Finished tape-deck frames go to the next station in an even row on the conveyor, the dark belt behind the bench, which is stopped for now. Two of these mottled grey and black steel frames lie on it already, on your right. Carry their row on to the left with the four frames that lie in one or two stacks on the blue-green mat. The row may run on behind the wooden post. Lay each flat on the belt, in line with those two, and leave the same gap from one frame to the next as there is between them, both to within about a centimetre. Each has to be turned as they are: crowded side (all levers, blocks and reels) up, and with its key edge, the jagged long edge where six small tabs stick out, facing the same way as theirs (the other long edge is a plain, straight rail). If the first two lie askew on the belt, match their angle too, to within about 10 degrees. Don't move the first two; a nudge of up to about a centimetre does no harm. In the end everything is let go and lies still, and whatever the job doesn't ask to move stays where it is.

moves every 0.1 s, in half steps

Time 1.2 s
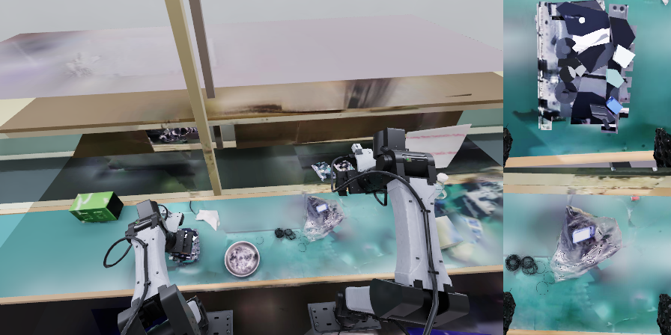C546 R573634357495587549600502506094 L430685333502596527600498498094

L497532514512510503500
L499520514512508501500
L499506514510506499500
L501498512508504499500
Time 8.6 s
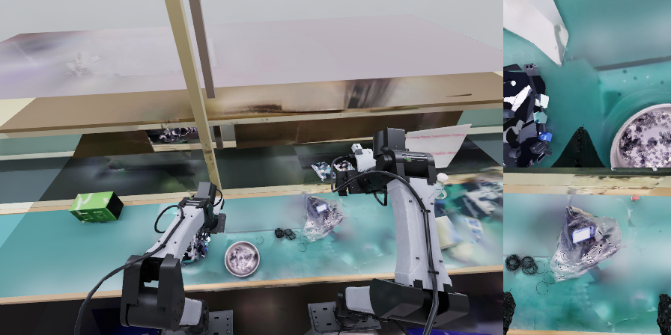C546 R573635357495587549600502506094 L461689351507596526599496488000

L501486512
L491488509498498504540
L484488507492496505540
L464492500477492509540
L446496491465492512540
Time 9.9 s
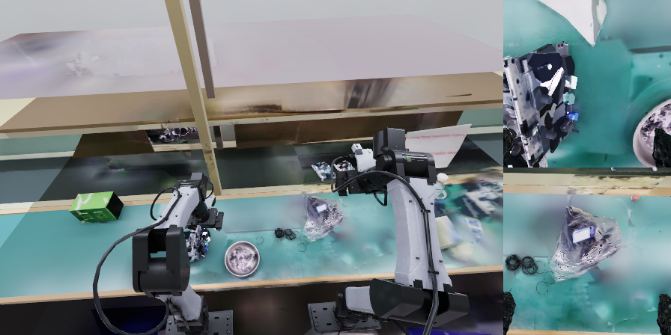C546 R573635357495587549600502506094 L452689351503600503600497494093

L485492489491500509500
L485492491493500510500
L485492491493500510500
L485494491493500510500
L485494491493500510500
L485494491493500510500
L485494491493498510500
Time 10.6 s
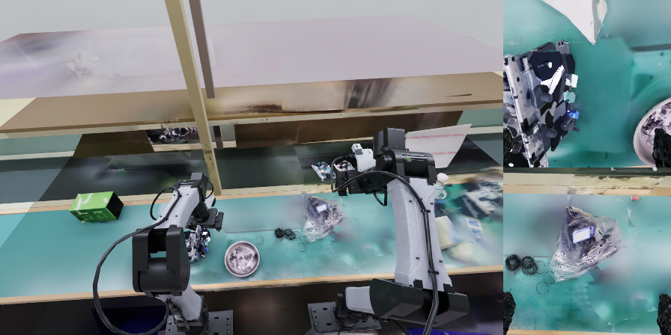C546 R573635357495587549600502506094 L452689351503600502600497494093

L485494491493498510500
L486494493494498508500
L488496493496500506500
L490496495496500506500
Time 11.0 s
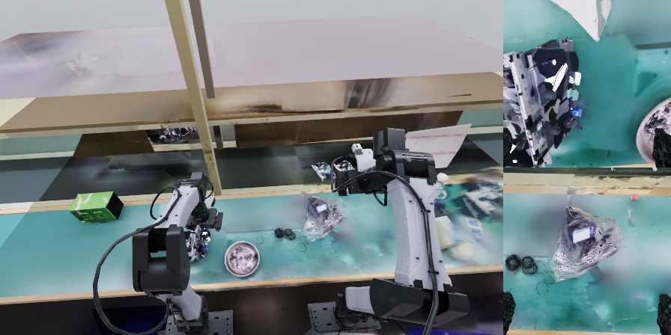C546 R573635357495587549600502506094 L452689351502600502600498494093

L490496495496498506500
L490496493496498506500
L490496493496498506500
L490496493496498506500
L490496493496498506500
L490496493496498506500
L492496496
L494498498
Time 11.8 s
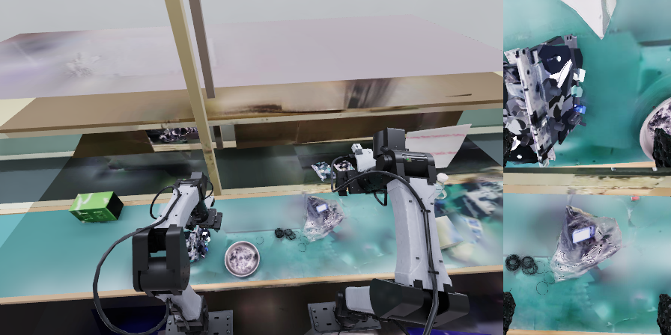C546 R573635357495587549600502506094 L451688350500600501600500494093

hold
hold
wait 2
L492510499500498498500
L486522497500496498500
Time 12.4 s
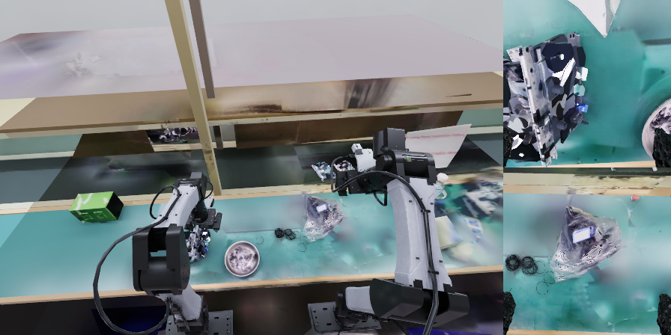C546 R573635357495587549600502506094 L450688350499600500600501495093

L486538497500496496500
L492556497
L500556502502500496500
L503544508504502496500
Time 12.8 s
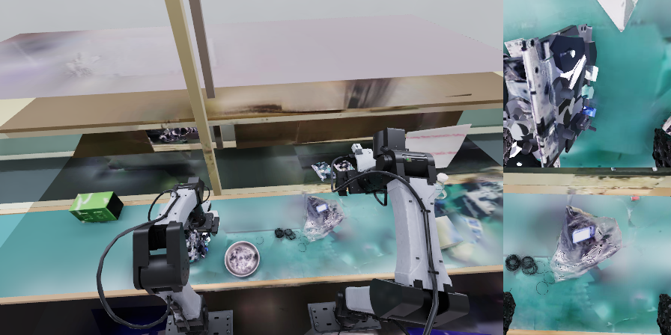C546 R573635357495587549600502506094 L447694348500600497600500498093

L505526512508502497500
L505518510506502496500
L506514504504502496500
L504512502
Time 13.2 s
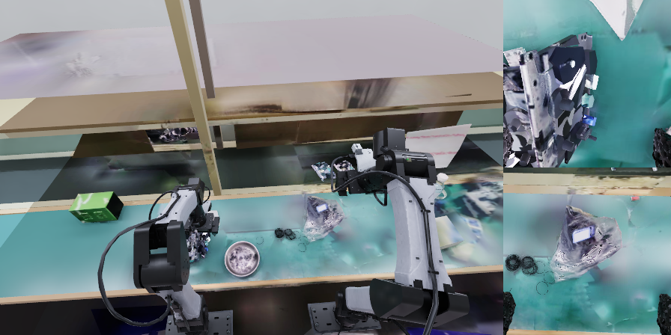C546 R573635357495587549600502506094 L447695350499600499600501498093

L504512500
L506514500
L506514500
L506514500
L506512500
L506514500
L506514500
L506512500
L506514500
L506514500
L506514500
L506514500
L506512500
L506510500
L504506500
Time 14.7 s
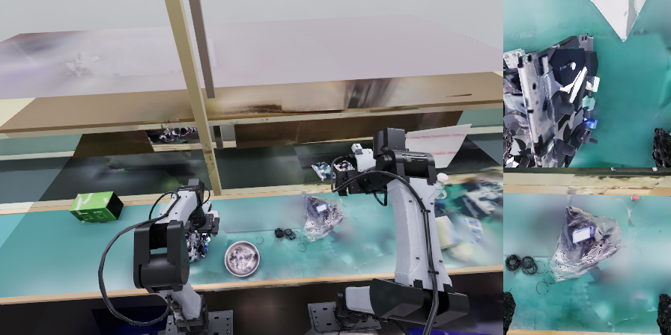C546 R573635357495587549600502506094 L447696350499600499600501498093

L504504500
L504506500
L504504500
L504504500
L504504498
L504504498
L508510499
L510516497
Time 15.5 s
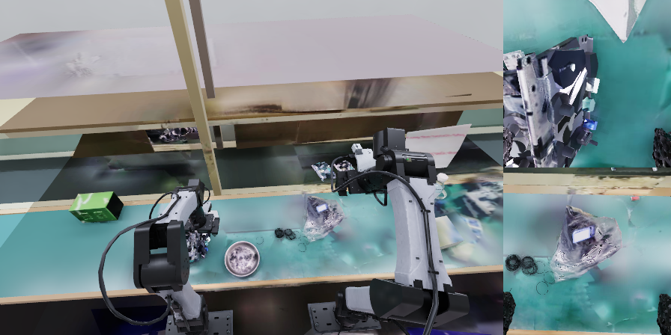C546 R573635357495587549600502506094 L447697350499600500600501498093

L510514497502502498460
L510510499502502498460
L508504503502500498460
L506502504502500498460
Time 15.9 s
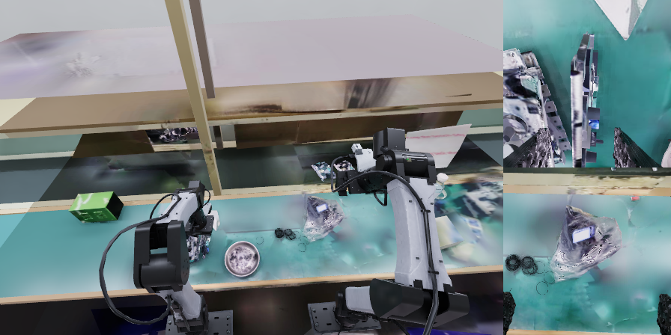C546 R573635357495587549600502506094 L447698349499600499600501498033

L506502502502500498460
L506502502502500498476
L504502502502500500482
L504502502502500500482
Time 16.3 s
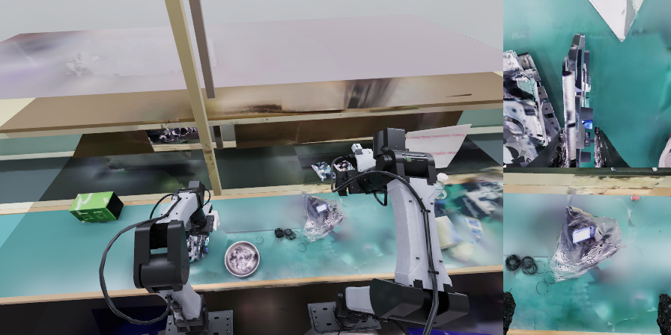C546 R573635357495587549600502506094 L448698349501600500600499498019

L504502500502500500482
L504502500
L504502500
L504502500
L504500500
L504502500
L504502500
L504500500
L504500500
L504502500
L504502500
L504502500
L504500500
L504502500
L504502498
L504502498
L504500498
L504492498
L504482498
L506456500500500498490
L508428501502498496490
L535416520505490482490
L562416538510484467490
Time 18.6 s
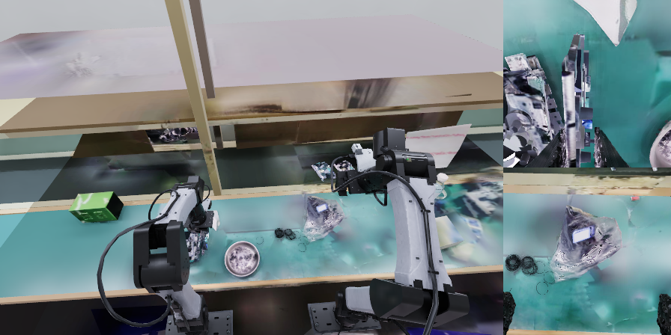C546 R573635357495587549600502506094 L449692352503600502600497500019

L591438548511478451490
L607462553510474441490
L617482558508470434490
L620490574512470433490
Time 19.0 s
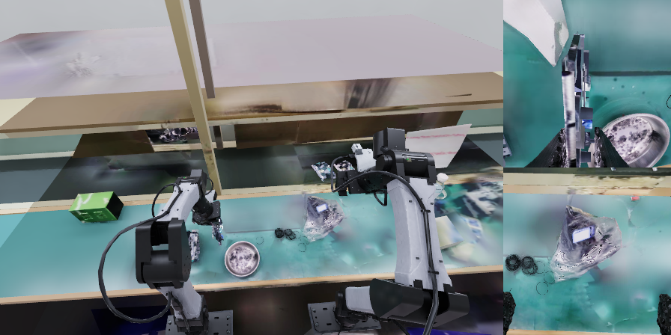C546 R573635357495587549600502506094 L462689358525597507596474511019

L621486588518468431490
L622484592521468429490
L621488588521468429490
L621488590521470427490
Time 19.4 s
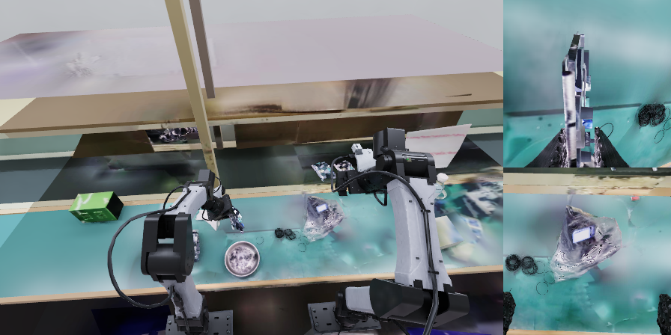C546 R573635357495587549600502506094 L476691368546587518584451522019

L613492587520472431490
L603492589522474435490
L583500577524480443490
L570504571523484451490
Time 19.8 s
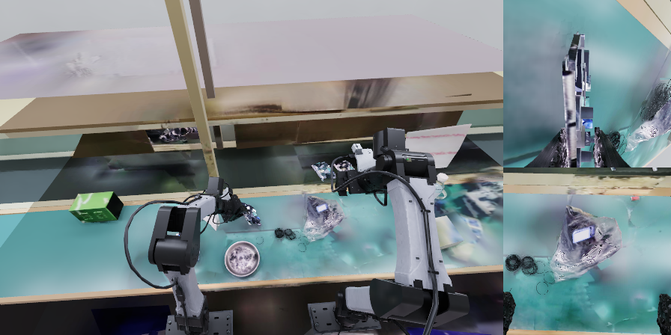C546 R573635357495587549600502506094 L490699377564571530563429533019

L548502557522490463490
L535498546522496471490
L526498538519498481490
L518500527515500485490
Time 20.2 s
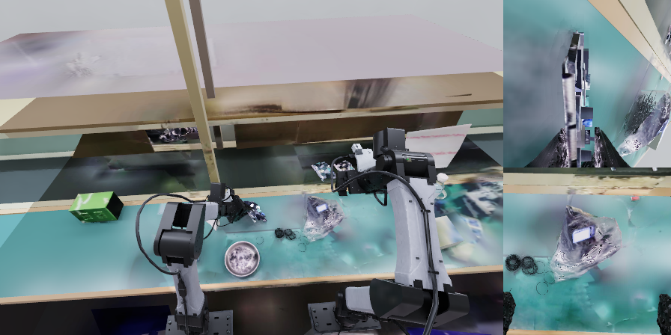C546 R573635357495587549600502506094 L493702381569562537553421531019

L515496519513502491490
L513496513508502493490
L513496511506504494490
L513494509506504494490
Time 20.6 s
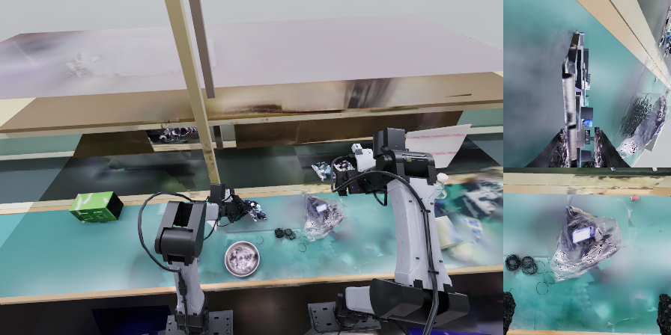C546 R573635357495587549600502506094 L494702382570560539551420530019

L513494509506504496490
L511494509506504496490
L511494509506504496490
L511494509506504496490
L511494509506504496490
L511494509506504496490
L512494507506504496490
